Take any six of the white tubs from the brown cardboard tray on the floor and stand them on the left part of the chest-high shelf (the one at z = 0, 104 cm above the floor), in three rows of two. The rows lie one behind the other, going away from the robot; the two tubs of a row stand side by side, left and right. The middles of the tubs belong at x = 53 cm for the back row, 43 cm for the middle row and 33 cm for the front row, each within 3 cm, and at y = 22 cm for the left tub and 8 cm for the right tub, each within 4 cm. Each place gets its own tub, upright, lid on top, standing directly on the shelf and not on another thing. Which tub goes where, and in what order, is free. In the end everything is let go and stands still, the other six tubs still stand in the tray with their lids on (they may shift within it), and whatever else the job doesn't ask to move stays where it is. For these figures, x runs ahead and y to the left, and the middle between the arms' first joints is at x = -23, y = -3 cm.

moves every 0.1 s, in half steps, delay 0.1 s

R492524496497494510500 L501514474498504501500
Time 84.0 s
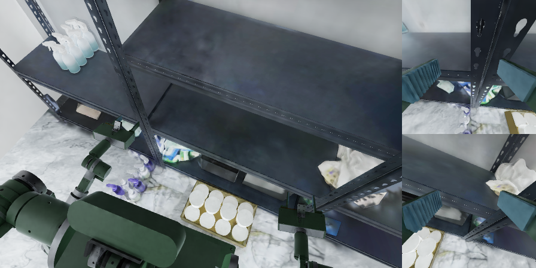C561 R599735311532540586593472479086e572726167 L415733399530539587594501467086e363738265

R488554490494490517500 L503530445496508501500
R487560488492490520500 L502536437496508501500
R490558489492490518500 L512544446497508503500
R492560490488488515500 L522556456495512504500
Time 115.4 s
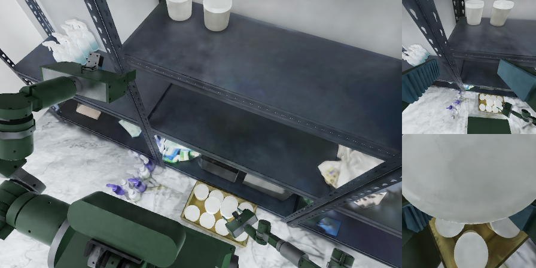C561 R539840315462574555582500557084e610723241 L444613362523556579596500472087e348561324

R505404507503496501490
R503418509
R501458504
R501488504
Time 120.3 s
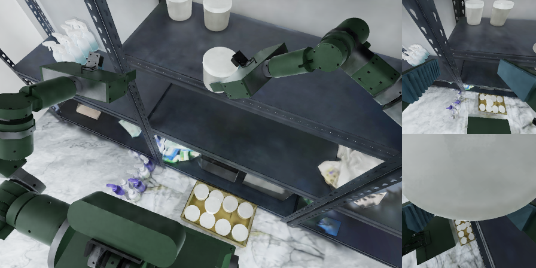C561 R514621364449571549570500572084e612584274 L444613362523556579596500472087e348561324

R485498569500510500490
R484498568500512500490
R485500569500514500490
R485500569500514500490
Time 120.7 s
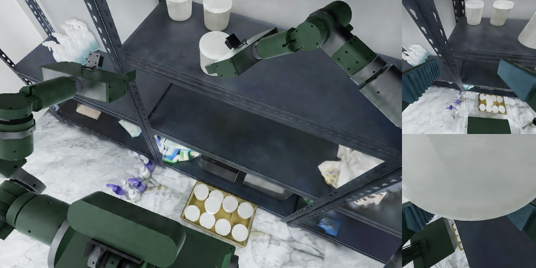C561 R512621379454571553576500565084e602583282 L444613362523556579596500472087e348561324

R487500569500516500490
R487502569500518500490
R485502569500518500490
R486502565500516500490
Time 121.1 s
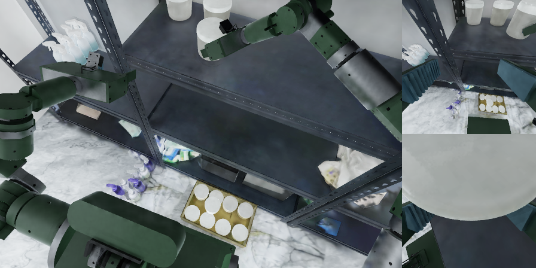C561 R509621394461571558583500555084e591583289 L444613362523556579596500472087e348561324

R488502555500514500490
R491504544500512500490
R492502535500510500490
R493502528500508500490
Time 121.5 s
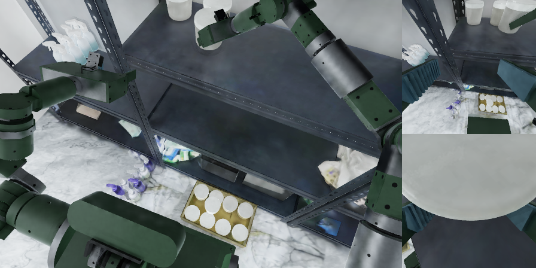C561 R507621405467571562588500547084e581584294 L444613362523556579596500472087e348561324

R495502517
R495506510500504500490
R497510510
R499510509
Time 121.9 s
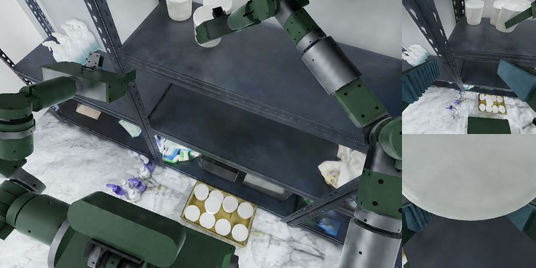C561 R506622408469571563590500543084e577585296 L444613362523556579596500472087e348561324

R499508509500502500490
R498506507
R499508503
R501508502
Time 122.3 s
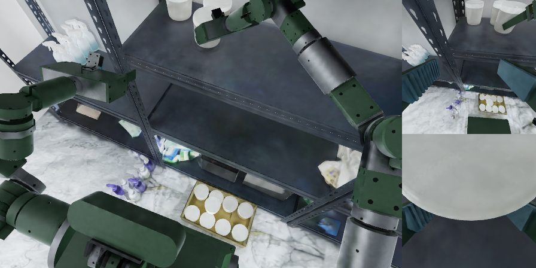C561 R506624409470571563590500543084e576586297 L444613362523556579596500472087e348561324

R501508502
R501506502
R500502500500500500514
hold
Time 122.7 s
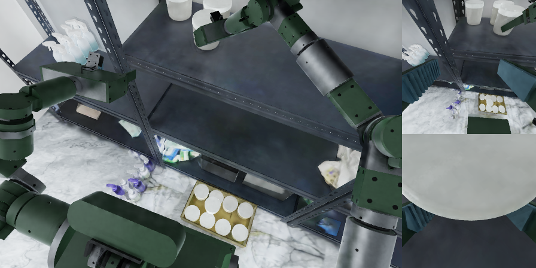C561 R505626409470572563590500543084e576587297 L444613362523556579596500472087e348561324

hold
hold
hold
hold
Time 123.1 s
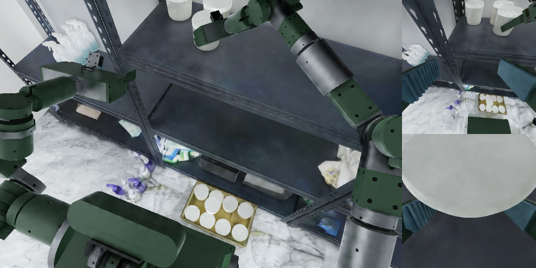C561 R505626410470571563590500543087e577586297 L444613362523556579596500472087e348562325

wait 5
R509498478 L513528501496504500500
R518496457 L527554503490506502500
R518494463 L522548502491504503500
R522494456503500501500 L520544503492504503500
R523494440 L522550502491506503500
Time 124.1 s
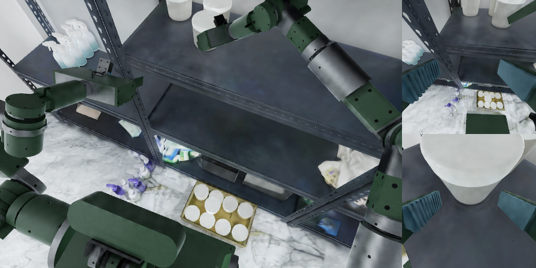C561 R508625402469571564590501543086e583583292 L448621363526560576595499469087e351563329

R528492436 L524554502491506503500
R527494435503502501500 L524552502491506503500
R526496433504502500500 L524552502491506503500
R524496433 L524554502491506503500
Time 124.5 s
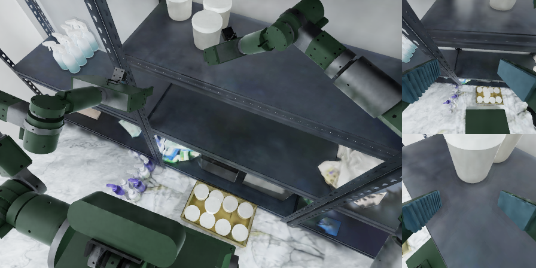C561 R513624389469570565591501542086e593577282 L453631363527566570594499465087e356564335

R523498434504500500500 L524554502491506505500
R520500433 L524554502491506505500
R520500433504500500500 L524554502491506503500
R518502434505500502500 L523554500491506503500
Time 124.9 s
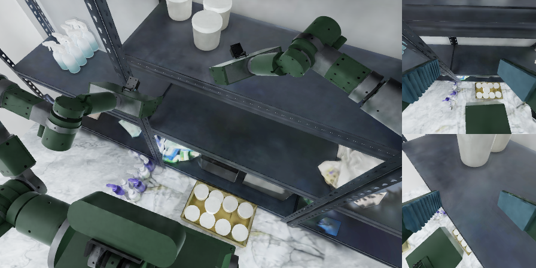C561 R517624374469568566591500542086e601572270 L458642364528571565592499461087e362566341

R518506434 L523554498491506503500
R518508434505500502500 L523554498491506505500
R516510434505498502500 L523554500493508505500
R516512434504498500500 L523554498492508503500
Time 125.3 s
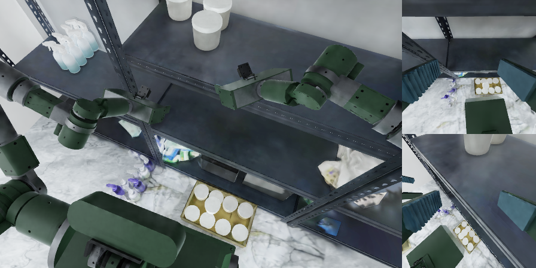C561 R520626360468565568591501542086e608569258 L463653364529575559590499457087e369570347

R516514434505500502500 L521554499492506503500
R517520436 L520554497493506505500
R517526436504498500500 L519556495493506505500
R516528439 L520554497493508505500
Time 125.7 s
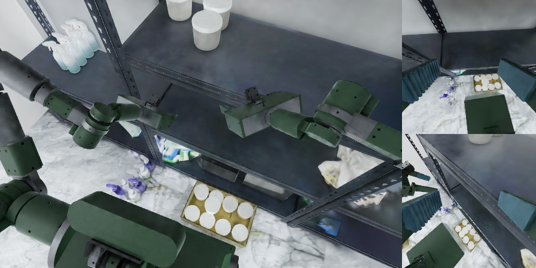C561 R524630346466563570590501543086e613568247 L468665364530579554588499452087e375574353

R518534444 L519556495493508505500
R517540449503498501500 L517556494492506503500
R518544451e529516468 L517556494494506502500e527538533
R521550458500496500500e527518481 L515556494495508504500
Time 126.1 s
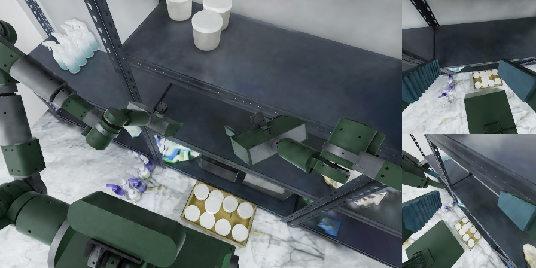C561 R527638335465562571590500544086e618569238 L472676363530582548585499448087e381580359

R524556466497496499500 L514558493495508504500
R522558468497498499500 L514556493495508504500
R521560475497496497500 L514556491495508504500
R523564481495496498500 L511556490496508501500
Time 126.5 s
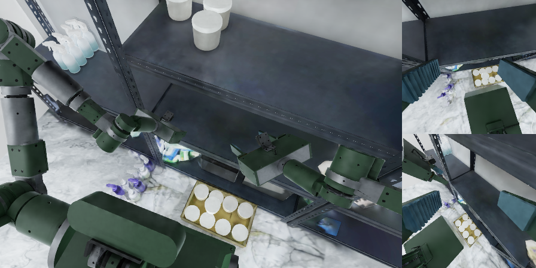C561 R531650327464563569589500546086e622572235 L475688362531584544582500443087e387588365

R524566483495498498500 L511556490496508501500
R522568485495498498500 L509558490497506503500
R522568490494498496500 L509558490497506503500
R523568492494498496500 L507558491497508503500
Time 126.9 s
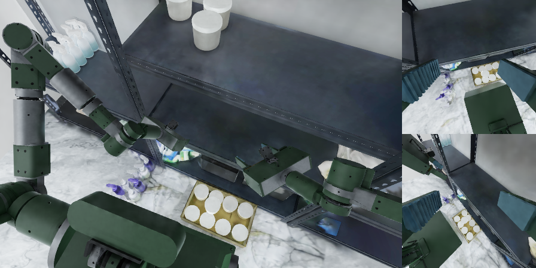C561 R536663324464566566588500547086e625575238 L477699360532586541579500439087e392596369

R521568492495498498500 L507558489496508501500e516556526
R521568494495498498500 L507558489498508501500e515558524
R521568494495498498500 L505558490498506501500
R522570496495500498500 L505556490499506503500
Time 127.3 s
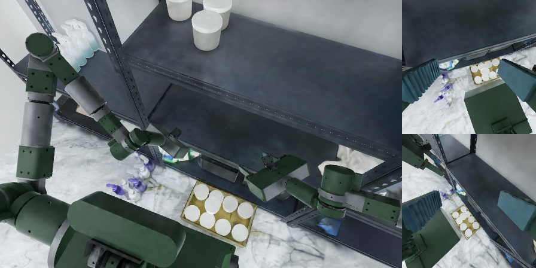C561 R541677323465569563587500549086e629581245 L479711358533587537576499435087e396607374

R522570496494502496500 L505556490499508503500
R519570495492502496500 L505558490498508501500
R519570495495502498500 L502558489496506501500
R521570494496502500500 L502558489497506503500
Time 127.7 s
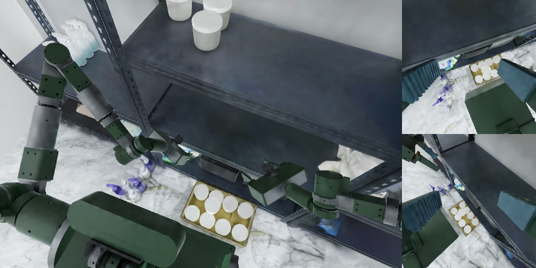C561 R545691322467572561588500548086e633591253 L480723356534587535572500431087e400617377

R519570493495502498500 L504558488499508503500
R519570493495504498500 L504558488498508501500e506562511
R519570493496506500500 L502558489498506501500e503564509
R521570492496506500500 L502558489498506501500
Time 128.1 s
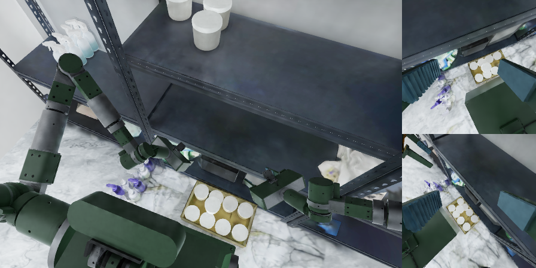C561 R549706321469574559589500546086e637604259 L481735354535588532569499427087e402628379

R520570491495506498500 L502556489498508501500
R517570489497506497500 L501556487498508501500
R516570492497506499500 L501556487501506502500
R516570492496508500500 L504558488501506502500
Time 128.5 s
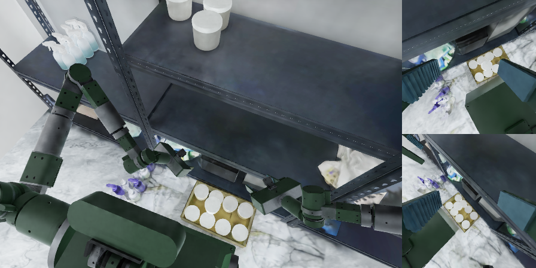C561 R553720320473576559591500542086e641618264 L481746352536589530565499424087e403639380

R517572489496508500500 L503558486498508501500
R515570488496508500500 L502556489498508501500
R516572490496510500500 L503556486498506501500
R514572491497510499500 L503558486500506500500
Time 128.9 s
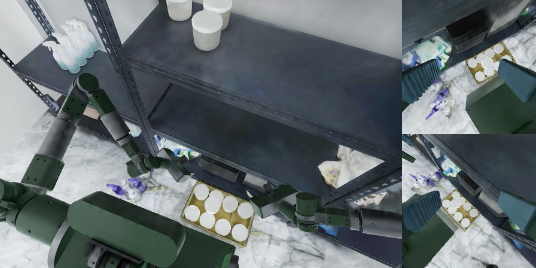C561 R557735318477578558593501536086e643632266 L482758350537589528561499421087e405649380

R513570489496510500500 L503558484499508503500
R513570489495510498500 L505556485499508503500
R512572491495512498500 L507554485500508500500
R509572490496512500500 L505556483500508500500e498552490
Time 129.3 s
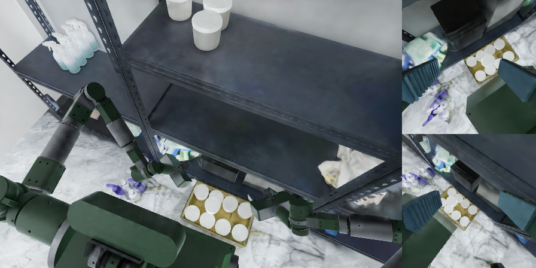C561 R561749317483580558596500528086e643646267 L483770348537589526557500418087e406659378

R507572491496512500500e495570498 L505556483498508501500
R509572490496512500500 L506556483498508501500
R507572491496514500500 L508554482500508500500
R505572492496514500500 L510554481500508500500
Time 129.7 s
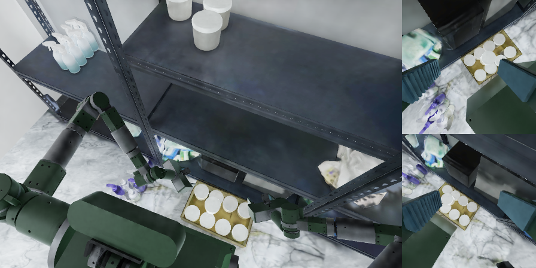C561 R563764315489581557598500518086e641660267 L484781345538589523552500415087e407668376

R504572492494514500500 L512554481499508503500
R504572492493514498500 L513552478499510503500
R502572495493514498500 L517550477500510500500
R500572494494516500500 L517550477500510500500e511542479
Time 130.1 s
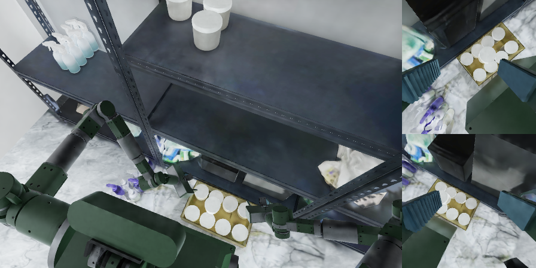C561 R564779314496584554600500508086e637672268 L487792341539590521547500412087e411676373

R500570494494516500500 L518550474498510501500
R498572494494514500500 L522548473498510501500
R499572496494516500500 L526544473500510500500
R499570496494516500500 L526542473500510500500
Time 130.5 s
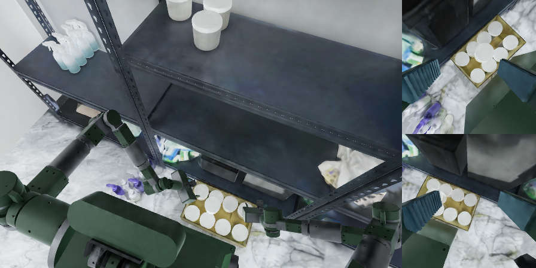C561 R565794314502586551600500496086e632683269 L491802337540590517540500408087e415684368

R495572498494516500500 L528542471499510503500
R495572498492516503500 L529542470499510503500
R494572496492514503500 L532542471500510500500
R494572496494514500500 L529544474500508500500
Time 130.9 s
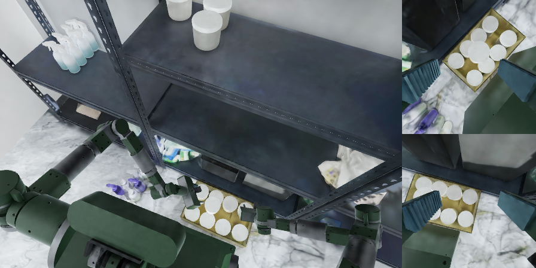C561 R565809314508588546599500484086e625694270 L497811331540590514534500406087e421689362

R492572496494516500500 L525546476498508501500
R493570498492516503500 L525546476498508501500
R495570498492514503500 L517550483
R493570498494512502500e462546489 L512554487
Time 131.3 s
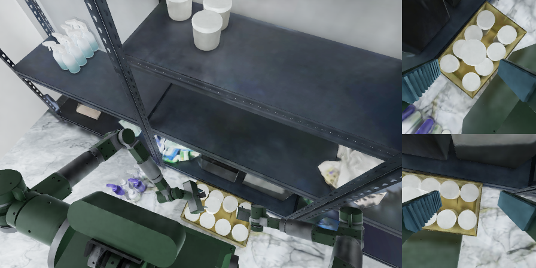C561 R564824314512590541596500473086e617703269 L503821327541591512528500404087e426696355

R491570499494512502500e459546487 L508556488500502500500
R493572498494512502500 L505534490
R492570496496510501500 L502514495
R492562496496508501500 L501504497
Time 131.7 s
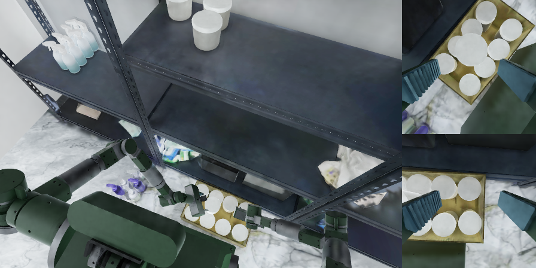C561 R564838314514592536593500464086e609711268 L504830326541591512528500404087e427702349

R495542498 L500502500
R496532500 L500512500
R498532501500502500500 L500520500
R497530499 L499520498
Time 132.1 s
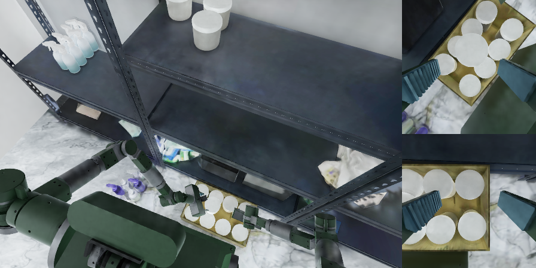C561 R563848314515593535592500461086e603716267 L504832326541591512528500404087e427703348

R496524500 L499516498
R497514499 L499508498
R497510499
R500512500
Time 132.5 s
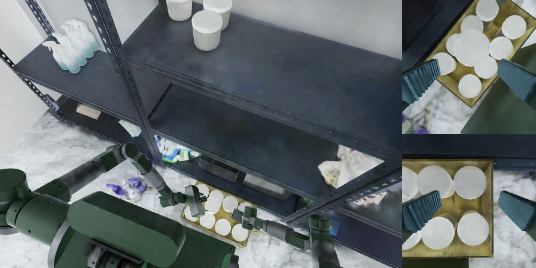C561 R563852314515593534592500460086e599719266 L504834326541591512528500404087e427705347

R500512500
R497510499
R497510499
R497510499
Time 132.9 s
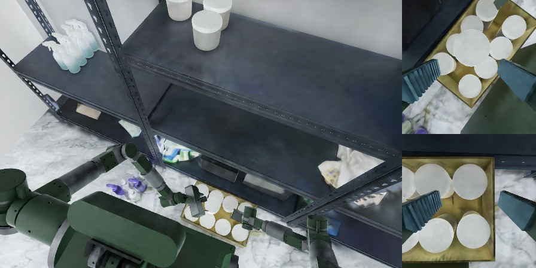C561 R563854314515593534592500460086e598720266 L504834326541591512528500404087e427705347

R500510500
R500506500
hold
hold
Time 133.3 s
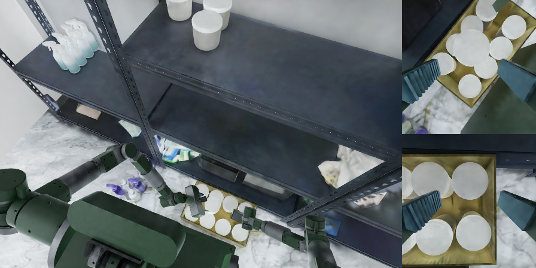C561 R563856314515593534592500460086e596721266 L504834326541591512528500404087e427706346

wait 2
R497518499499502503500 L510520492
R497536497499504503500 L515542484503500501500
R497544499 L509548484
R496546500 L503544490
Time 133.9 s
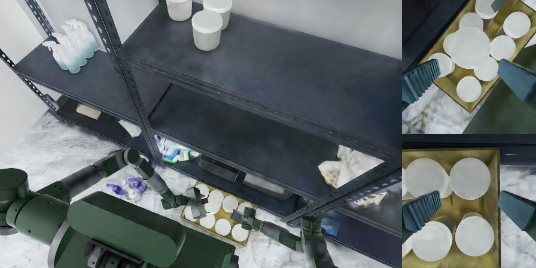C561 R563860314515593534591501459086e592723266 L506840324540591512527501404087e429709341

R496540500 L499538498
R495534498 L499534496
R496524500 L499526496
R497518499 L499520498
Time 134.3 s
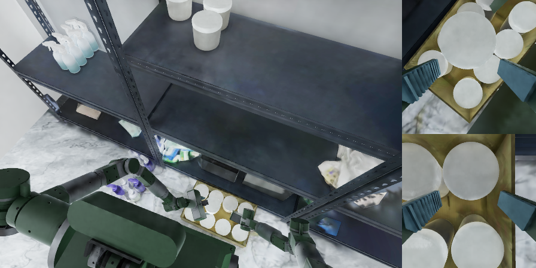C561 R563868314515593534591501459086e583726265 L506847324540591513527501404087e429715334

R498516501 L500516500
R497516499 L499516498
R497514499 L499516498e490518478
R498516501 L499518498e490518478
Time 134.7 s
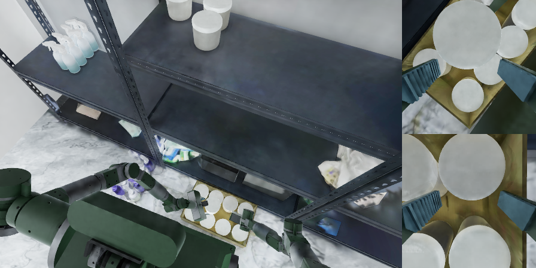C561 R563872314515593534591501459086e578728265 L506851324540591513527501404087e429717330

R504512511 L511514500
R509506520 L524506506
R513504525 L529502504
R513502525 L527504505
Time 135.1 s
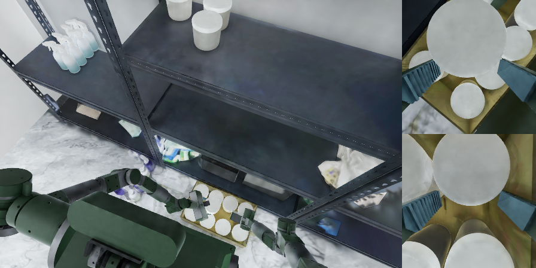C561 R564874316515593534591500459086e572729266 L509853325540591512527501404087e431719325

R507500519 L520502503
R504500511 L513500501
R502500506 L504500500
hold
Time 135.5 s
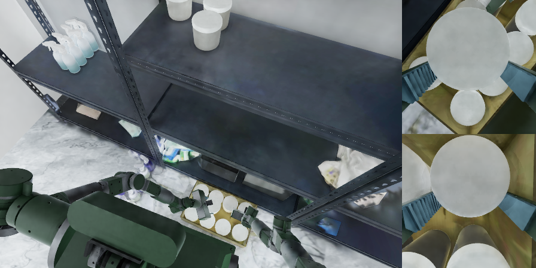C561 R566875319514593533591500459087e568728267 L512854326540591513527501404087e435719321

R499500503500502500460 L500500500500500500460
R501500502500502500460 L500500500500500500460
R501500502500500500460 L500500500500500500460
R501500502500500500460 L500500500500500500460
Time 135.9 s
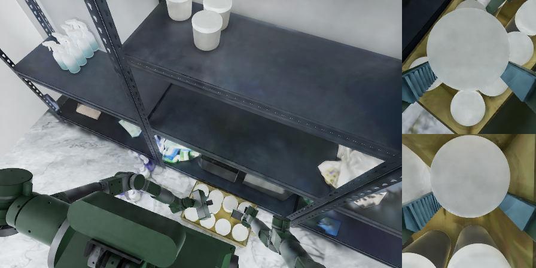C561 R566875319515593533591500459086e568728268 L512854326540591513527501404086e435719321

R501498502500500500460 L500500500500500500460
R500486500 L500486500
R499472498 L500472500
R502456493 L501456502
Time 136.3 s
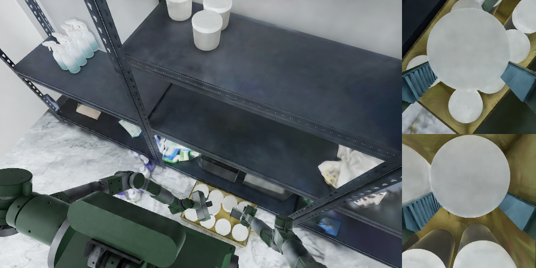C561 R563873320514593533591501459085e573727268 L512852323540591511526500404086e434717324

R504444488 L502442510
R503420486 L495418510499498498490e477454587
R502400482 L490398514e471444596
R501390480 L470398528502490499490
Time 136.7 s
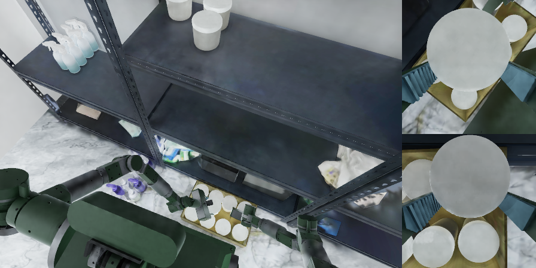C561 R562858317514593533591501459085e592722267 L511838323540591511527499404086e432709338

R503390480 L453404534502486499490
R502398482502498499490 L449420534500486500490
R505408485 L451432535502486499490
R505444492500498500490 L472462521502492499490
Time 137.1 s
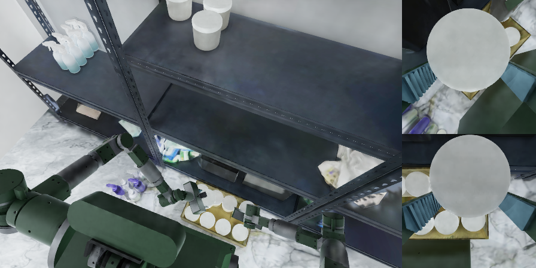C561 R562837312514593534592501460085e609712267 L502820329539591515536500407086e423699354

R506478498 L493488509
R502490499 L499498503
R501490497 L500498500
R502492499 L499498503
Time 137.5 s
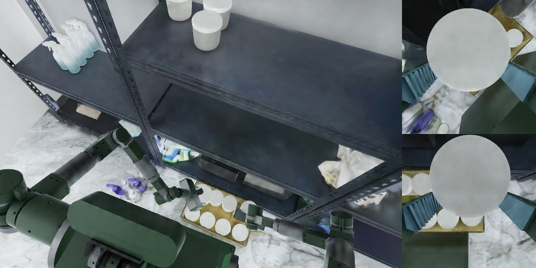C561 R562831311513593533592501461085e613708267 L499817331538591517539501408086e420697358

R502498499
R500500500
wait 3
R499462492500496500490 L479468512500492500490
R498424484 L458438524500486500490
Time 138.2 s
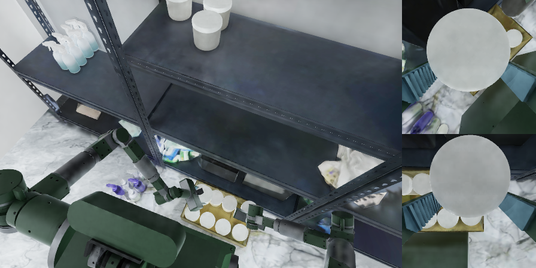C561 R562829310513593533592501461085e615707267 L498815331539591517539500408086e419696359

R505398479502492499490 L451416535500482500490
R509390478502488499490 L452402537502480499490
R509386479500484500490 L462392531501480497490
R509386479500482500490 L473388525501482497490
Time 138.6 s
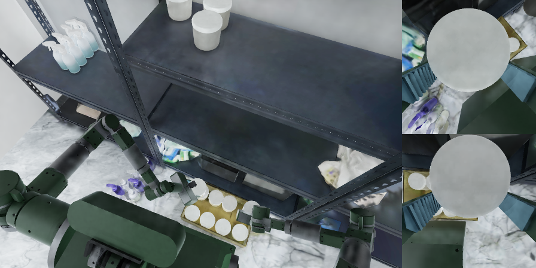C561 R562808305510593535595501468085e624696268 L489797336537590522551500414086e411686368

R508382488502480499490 L481386524502484499490
R507382491502478499490 L486384520502486499490
R499382498502480499490 L491382516501488497490e486438524
R495382504504482499490 L494382513503488497490e491438521
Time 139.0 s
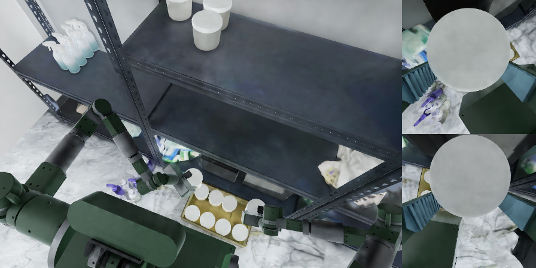C561 R563784302505593536599501483085e634679269 L485773340535590526560500420086e407673375

R489382510504482499490 L495382510503488497490
R487384516502484499490 L497382510501488497490
R480384520504486500490 L499382509502488499490
R477384524504486500490 L498380507504490499490
